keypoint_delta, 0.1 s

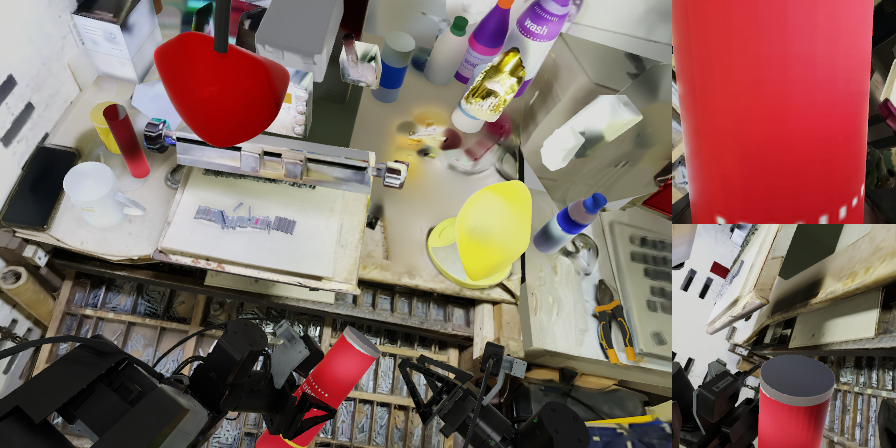R 201 629 127, -66 20 72, 51 82 25, 97. L 69 728 96, 87 49 1, 35 -61 -71, 64. Camera 732, 12 87 48, 99 -13 0

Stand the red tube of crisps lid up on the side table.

R500500500498496499502503501 L522484512501484494520478488
